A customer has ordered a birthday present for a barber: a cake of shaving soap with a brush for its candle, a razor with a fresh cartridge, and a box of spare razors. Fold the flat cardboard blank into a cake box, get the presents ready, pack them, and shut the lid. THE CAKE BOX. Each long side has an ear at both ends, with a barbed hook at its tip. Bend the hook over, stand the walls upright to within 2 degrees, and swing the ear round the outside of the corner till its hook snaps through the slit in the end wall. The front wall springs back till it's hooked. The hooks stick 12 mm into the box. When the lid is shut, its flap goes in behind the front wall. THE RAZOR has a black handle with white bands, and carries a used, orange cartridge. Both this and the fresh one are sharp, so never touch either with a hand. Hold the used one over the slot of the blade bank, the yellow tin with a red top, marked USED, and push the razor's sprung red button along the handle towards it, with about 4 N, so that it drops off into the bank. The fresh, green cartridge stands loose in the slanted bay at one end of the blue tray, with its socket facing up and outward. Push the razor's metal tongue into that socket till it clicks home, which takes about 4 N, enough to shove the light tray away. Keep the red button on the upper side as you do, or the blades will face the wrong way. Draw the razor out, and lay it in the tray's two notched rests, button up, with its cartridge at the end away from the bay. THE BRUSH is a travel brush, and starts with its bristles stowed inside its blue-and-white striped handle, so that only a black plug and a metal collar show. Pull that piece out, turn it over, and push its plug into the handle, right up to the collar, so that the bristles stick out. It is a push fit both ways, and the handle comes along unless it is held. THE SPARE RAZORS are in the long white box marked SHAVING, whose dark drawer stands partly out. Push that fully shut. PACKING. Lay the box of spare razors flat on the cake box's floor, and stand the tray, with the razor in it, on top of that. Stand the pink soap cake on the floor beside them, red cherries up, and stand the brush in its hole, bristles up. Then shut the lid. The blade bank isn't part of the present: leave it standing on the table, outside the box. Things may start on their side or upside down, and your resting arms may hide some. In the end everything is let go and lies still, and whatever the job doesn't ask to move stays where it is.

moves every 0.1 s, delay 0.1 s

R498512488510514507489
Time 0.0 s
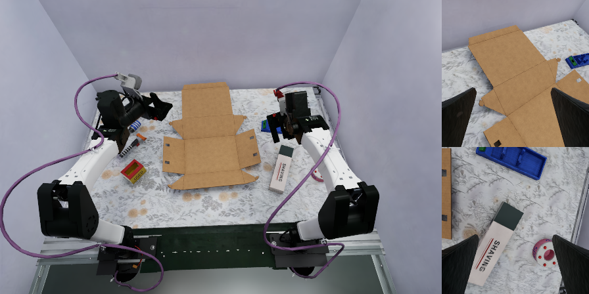C559 R562684380509575565595474518091 L444662399552514584585477452091

R496525475521527515489
R496540455525535518492
R493535451529537518500
R492525462529533516500
R494525468525530514500
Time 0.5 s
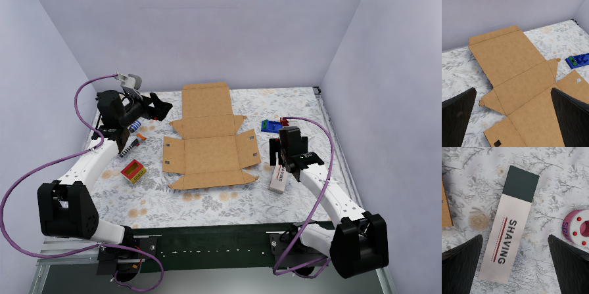C559 R561701362516571568598483495080 L444662399552514584585477452091

R496518478518522510500
R497513485513515507500
R499501497511510504500
R501496503509508503500
R502493506507506501500
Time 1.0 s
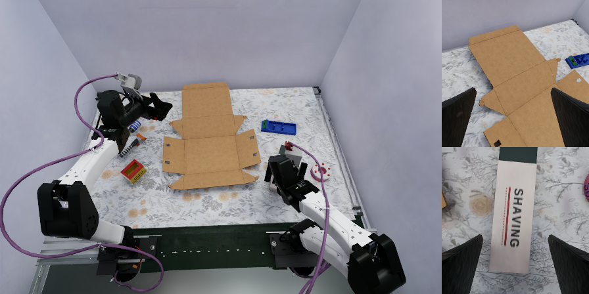C559 R558712349523562575596497473080 L444662399552514584585477452091

R502493506506505500500
R502494504505503500500
R501494504504503500500
R501496503503502500500
R501497502
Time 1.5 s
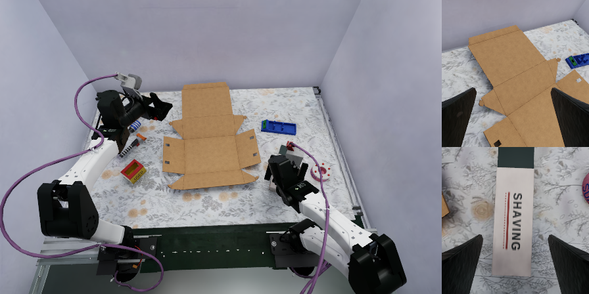C559 R559711350525560576595499469080 L444662399552514584585477452091

R500498501
hold
hold
hold
hold
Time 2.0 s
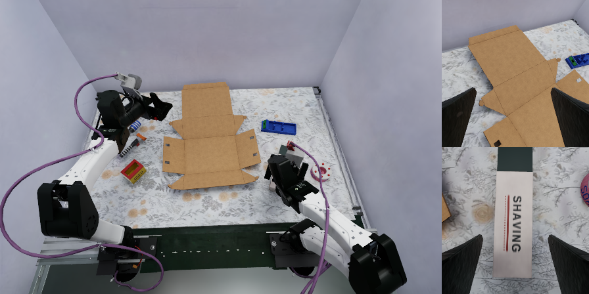C559 R559710351526558577595500468080 L444662399552514584585477452091

R499507512503501501500
R498514524506503502500
R499524522504503502500
R501529516502502501500
R504525509502501501500
R502517509503501501500
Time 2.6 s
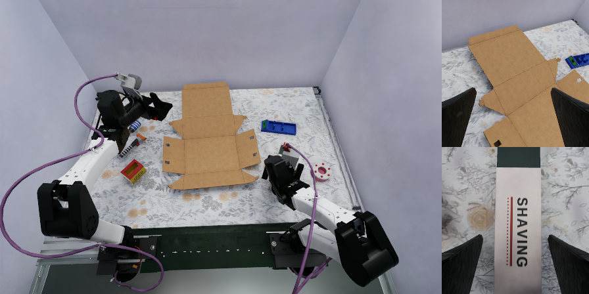C559 R558719354528559576594499467080 L444662399552514584585477452091

R502513507502500501500
R502513504499500500500
R502507502
R502504502
R501502501
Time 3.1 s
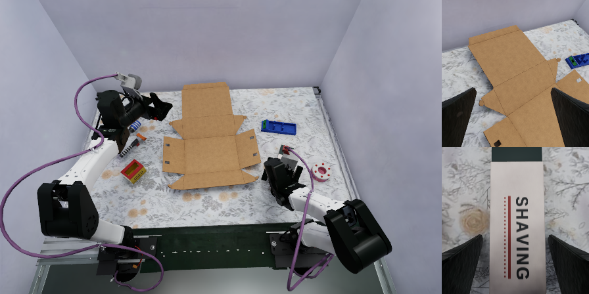C559 R559724355529558576594500465080 L444662399552514584585477452091

R501502500
R502503500
R502503500
R502503500
R501503499
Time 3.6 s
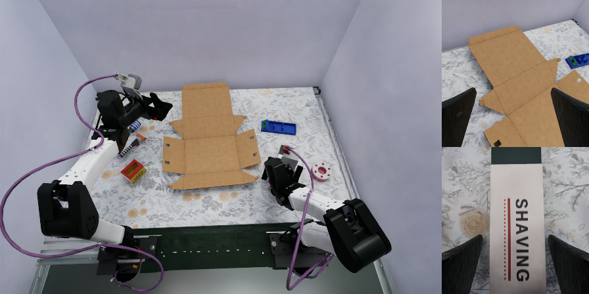C559 R559724356529558576593500465080 L444662399552514584585477452091

R499502499
R498501499
hold
hold
hold
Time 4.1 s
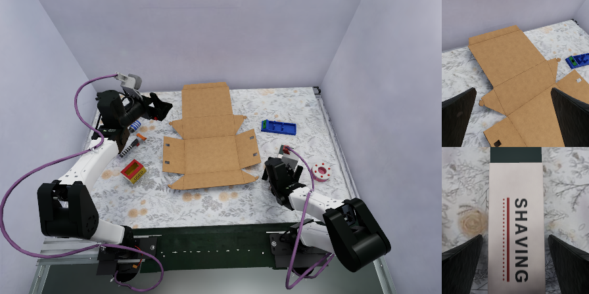C559 R559725356528558576594500465080 L444662399552514584585477452091

hold
R500500500500500500460
R501500500500500500460
R501500500500500500460
R500500499500500500460
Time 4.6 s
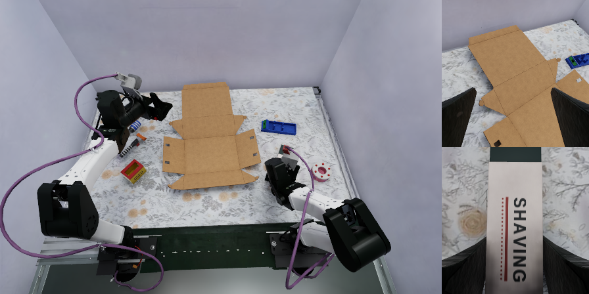C559 R559725356528558576594500466056 L444662399552514584585477452091

R500500500500500500460
R500500500500500500460
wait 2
R503491492496500498490
R506481484491500496490
R502458489493497497490
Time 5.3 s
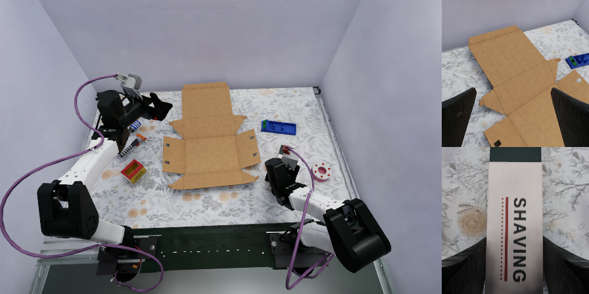C559 R560725355528559575594499466056 L444662399552514584585477452091

R496437500497495499490
R471434515503478501490
R450443520504462501490
R437465517503450500490
R429476516503444499490
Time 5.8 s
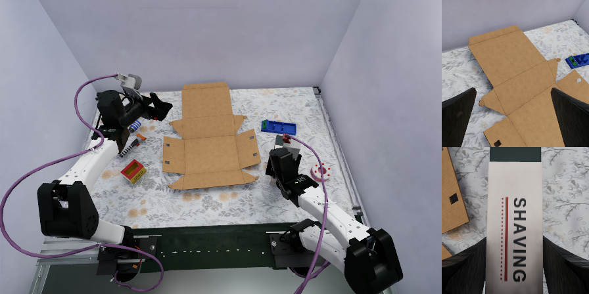C559 R553707356513560579599499484056 L444662399552514584585477452091

R425479518505442501490
R422476521508441503490
R421473523510441504490
R423472523511441506490
R424473523512441506490
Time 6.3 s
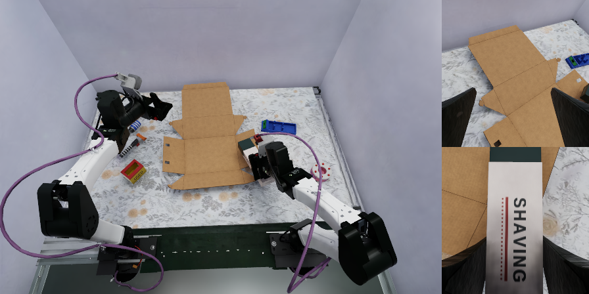C559 R534710357470566569591499541056 L444662399552514584585477452091

R426475522512441507490
R428480519511442507490
R431484516509442508490
R432487515508443508490
R433492512507445507490
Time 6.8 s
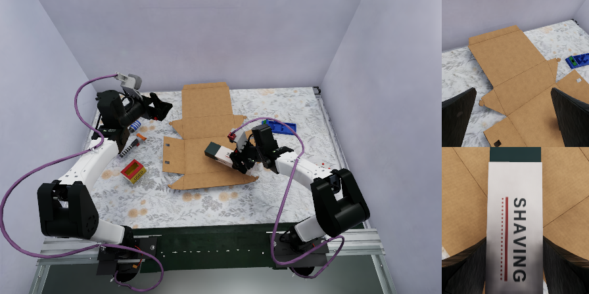C559 R509711364430564533543501590056 L444662399552514584585477452091

R441502509505454507490
R450511504504462506490
R464511499501473505490
R473507498500481505490
R480495497500487506490
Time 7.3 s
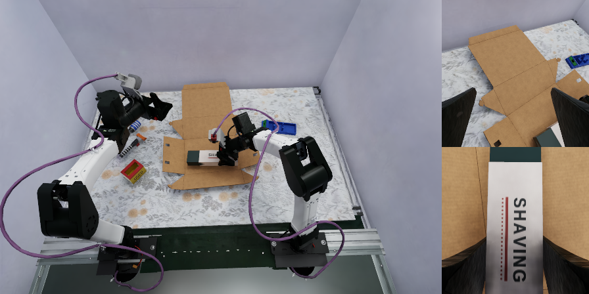C559 R494718370422563502502499600056 L444662399552514584585477452091

R483487497501491507490
R485484496500493506490
R486483497500494506490
R486484497500495506490
R486484497499495506490
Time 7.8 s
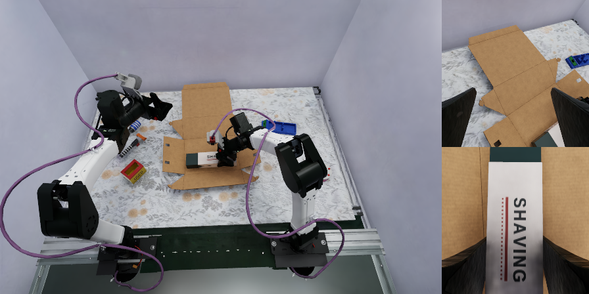C559 R492721370422563497495499600056 L444662399552514584585477452091

R487486497499496505490
R491490498499497504490
R496497498
R500501498
R502503499
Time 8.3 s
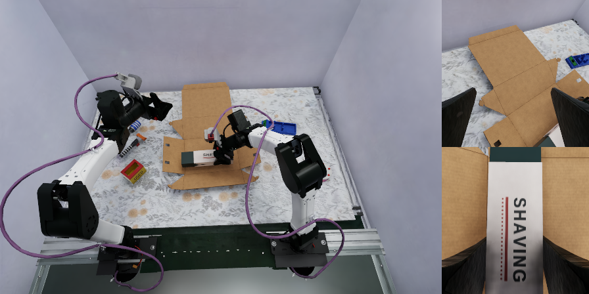C559 R488716369419558493491498600056 L444662399552514584585477452091

R502503500
R502503501
R502503501
R502502501
R502502501
hold
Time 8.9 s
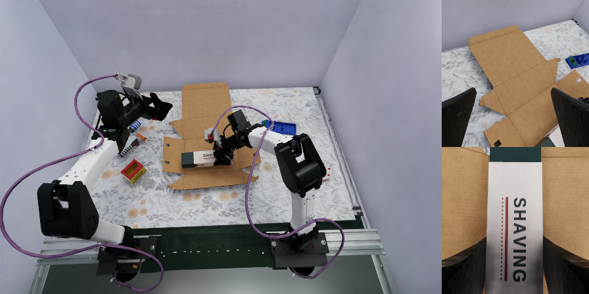C559 R488717369419558493491499600056 L444662399552514584585477452091

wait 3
R503508503
R504514505501499499490
R504519504
R503521504
R502515504
R502511503
R502508501
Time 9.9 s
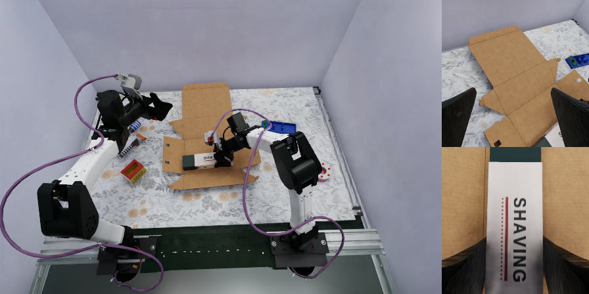C559 R488722369420559491489500599056 L444662399552514584585477452091

R503507500
R503506500
R503506499
R503506499
R503506499
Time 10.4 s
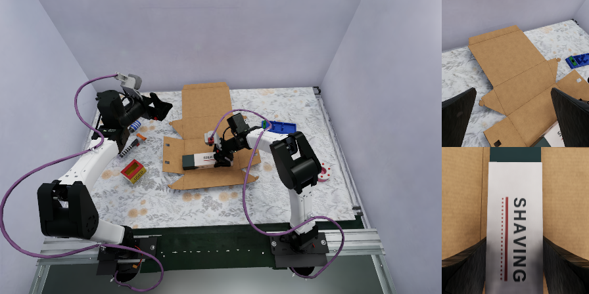C559 R488723370419559492489498599056 L444662399552514584585477452091

R503506499
R502503500
R501502500
R501502500
hold
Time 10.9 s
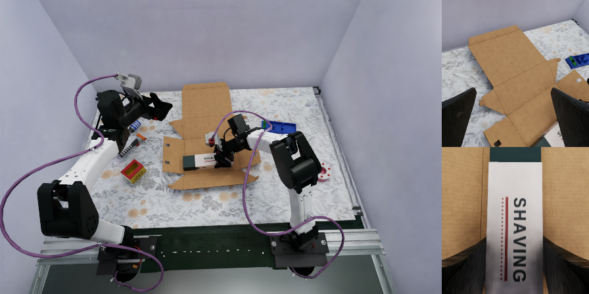C559 R489724369419558492489499599056 L444662399552514584585477452091

hold
hold
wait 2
R501501500499501499522 L509521484502515509460
R501501500499501499522 L517543467505530518460
R501501500499501500522 L521564455504539523460
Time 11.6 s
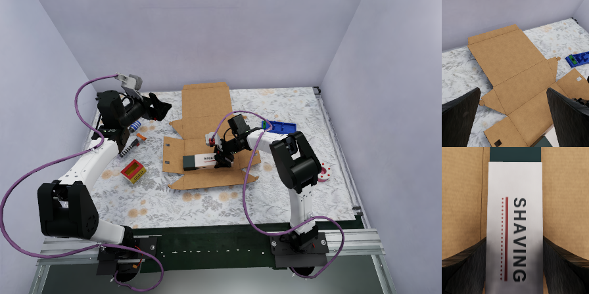C559 R489724369419558492489498599066 L445664398555516582583480448067

L521571449502541524472
R502487499501500500500 L520571448501541523477
R502473497503500501500 L518574447500541523489
R506459495505499502500 L518576447499541523500
R511446493508497503500 L517576446499541522500
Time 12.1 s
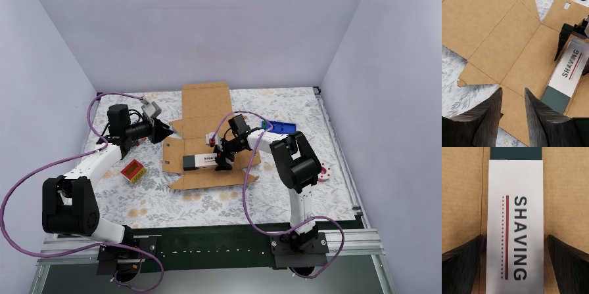C559 R489724369419558492489499599078 L450685384576532557560499420026

R533448496508497503500 L520566449500539519500
R553460498506496503500 L521555453500536515500
R560484500503497502500 L517536465500528509500
R557501499500497501500 L514522476499520505500
R537503495499497502500 L510508486500513502500
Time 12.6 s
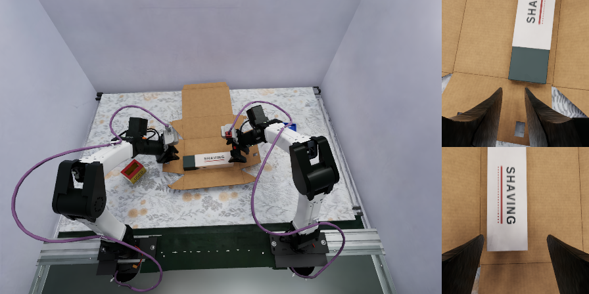C559 R506712374419558499492490599078 L456711368581555522522507403026

R521503491498496503500 L508499493500508499500
R507502489497496503500 L507495496500505498500
R500500488496496503500 L506495497499504498500
R496498488496497503500 L506495497499503498500
R496497490496498504500 L506494497499503498500
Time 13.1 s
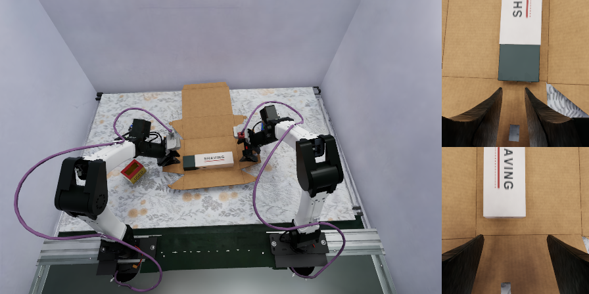C559 R515714375419559500491488599078 L456714366580557517515508402026

R496496491496498504500 L506495497499503498500
R496496491496498504500 L505496497499503498500
R496497492497498503500 L504498497498502498500
R497498495498499502500 L502500497
R499498497 L501500498
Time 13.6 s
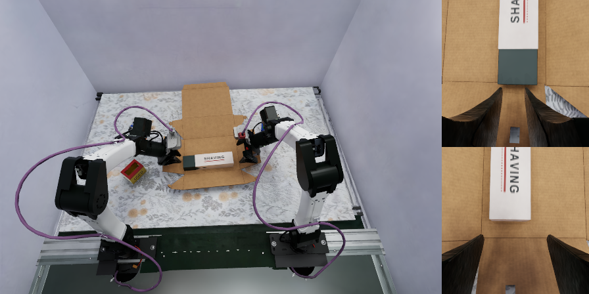C559 R514713373418557497489490599078 L457712366581556515513508401026

hold
hold
hold
hold
hold
R499511500497500499460 L497511502500501500500
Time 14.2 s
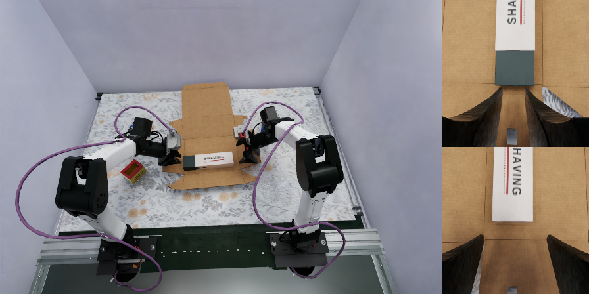C559 R514713372417556496489491599078 L458712365582556514512506401026

R499522500495501499460 L493522501499502501500
R499532499491501498460 L490532501496502501500
R499537499490502498486 L488536501495501501500
R492524501493502498491 L495522503497499500500
R486510503497502499500 L505508505
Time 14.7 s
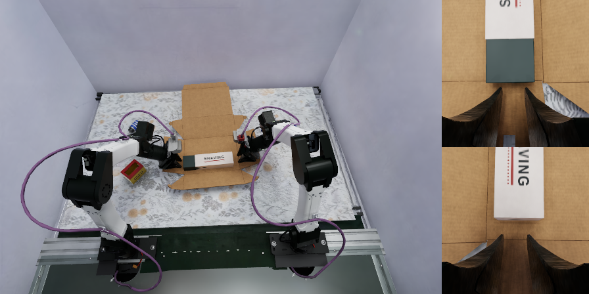C559 R514722371418557491489501599027 L457721364582556508509500400026

R487500504 L515500507
R489498504 L522500507501497501500
R494499504 L527501507501497501500
R497499504 L527502508501496501500
R497499504 L528502507502497501500
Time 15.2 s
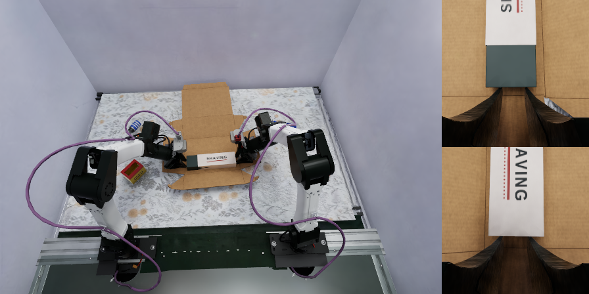C559 R512724371418557490490503599027 L463722365583556508509500400026

R496499504 L530502506502498500500
R492499503 L525503505502498500500
R488499502 L520503504
R488499502 L513503504
R489499502503498500500 L508503504
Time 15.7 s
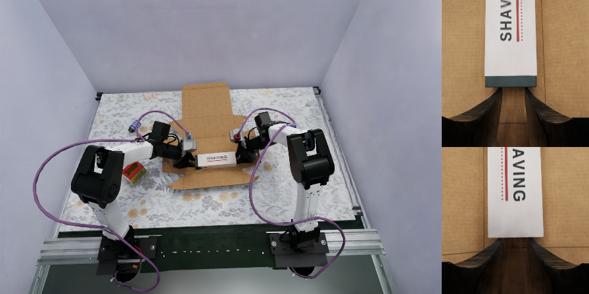C559 R511724371419558491493505600027 L471722366583556508509501400026

R490498501503497500500 L505502503
R492497500502498501500 L504502503
R492497500502498501500 L504502503
R492497500502498501500 L504502503
R493497500502498501500 L504502503
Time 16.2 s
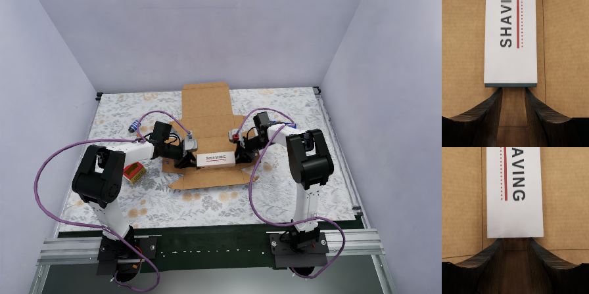C559 R511724371419558492493504600027 L472722366583556509510500401026

R495497500 L502502502
R495497500 L502501502
R495497500 L502501502503501501500
R503493496499498500540 L494499499502501501514
R512490493498498500540 L485496496500501501514
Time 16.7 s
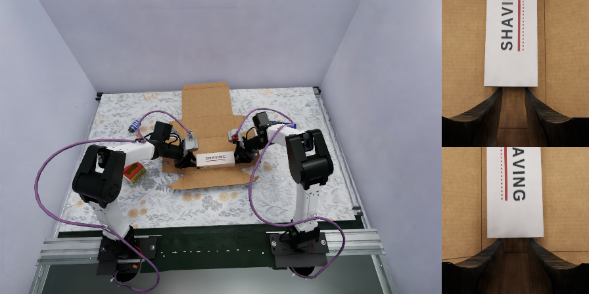C559 R510724372419559492493503600032 L472722367582556509512500401028

R510471496497500501540 L483483500500499501510
R508454502498502501527 L481469504500497500500
R524441508499518500522 L467461526501489500500
R541433511501532500511 L454455547504481499500
R561445502499546498500 L439461557503475499500
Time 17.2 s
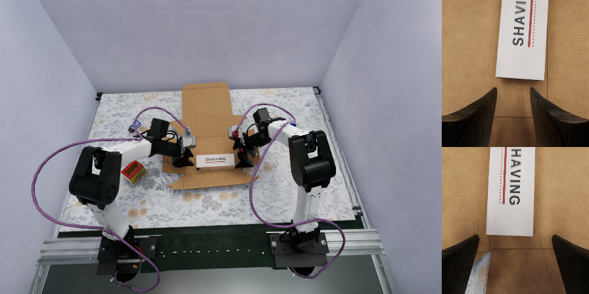C559 R510719371420559490492505600090 L469719368581557510513500401040

R577465498496556496500 L432471555500473500500
R582487495493559495500 L428477549498472501500
R582498494491560495500 L427482547498472501500
R583500495491561495500 L422489542496472501500
R584499494493562494500 L419494539496471501500
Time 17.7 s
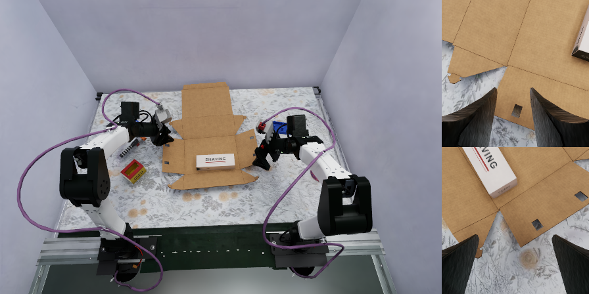C559 R535702365430560537552508585090 L445705392574553541545506411040

R586499494494562494500 L415495536497471501500
R587500492495562494500 L413493533498471501500
R589502491495563494500 L410492532500472501500
R590504488495563494500 L408493530502472501500
R590504486495563494500 L416500524502475501500
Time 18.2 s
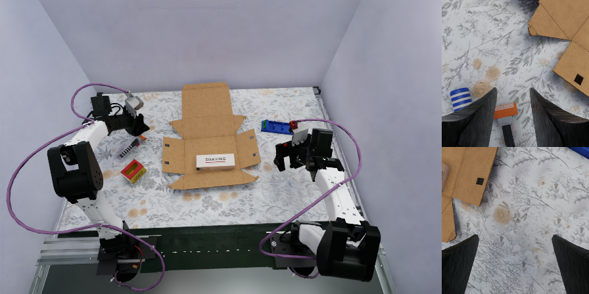C559 R559700362465565567591508540090 L418703403560553560569503428040

R591505483496564494500 L425507519503478502500
R590505481496563494500 L449514512501484502500
R589506480497562494500 L468517507501490502500
R577513483498552494500 L481514503500494502500
R565522487499543494500 L486513499499495502500
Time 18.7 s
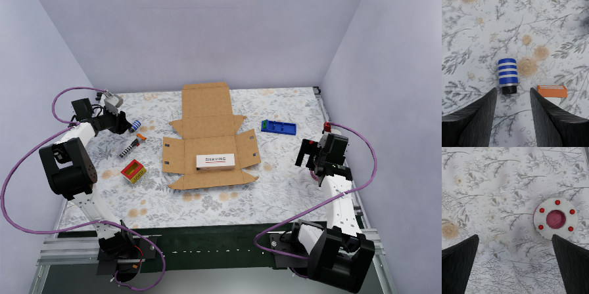C559 R585701358514570570597505475090 L396707409545552573584504445040

R548524488498531495500 L487513496498496502500
R538521488498524495500 L488512495498496501500
R530509492500517495500 L488511494497496501500
R526501494501513494500 L488510494497496501500
R523499495501511494500 L489510494497496501500
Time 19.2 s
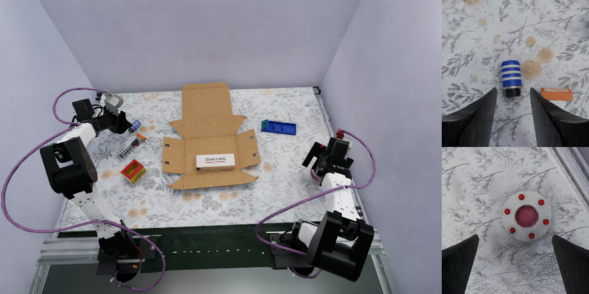C559 R596710355536572559584503446090 L395708411545550574584505446040

R521499494500510495500 L489510494497496501500
R520500493499509495500 L490509494497496501500
R519501492499509495500 L492506496498497501500
R517501493499508496500 L493502498
R512501495499505497500 L496501499
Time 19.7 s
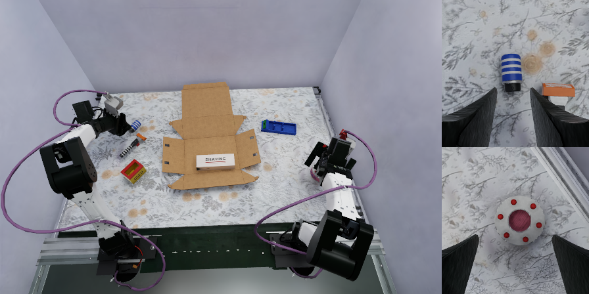C559 R600710355541571558581501441090 L394710409542552574585505448040

R506500498499503498500
R502499499
hold
hold
hold
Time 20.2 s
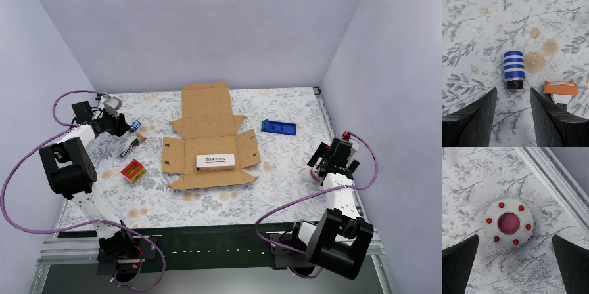C559 R602710353545570555578499438090 L393710409542553574586505449040

hold
R497500504 L501504501499500499500
R495501508 L501509502498499499500
R495503509 L501513503498498499500
R497503510 L501516504497498499500
R500501510 L501517504498498499500
R502499510503500499500 L501516505
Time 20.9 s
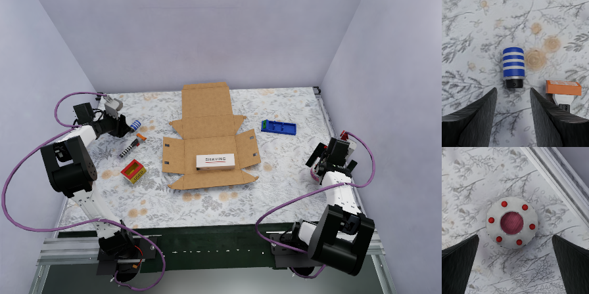C559 R601712354544572554578498438090 L393714409541554573586502450040

R503501511504499499500 L501516505499499499500
R504503513505499498500 L502516505499500499500
R504513512505499498500 L502514505
R504524510503499499500 L503512505499500500500
R502529506 L503508505
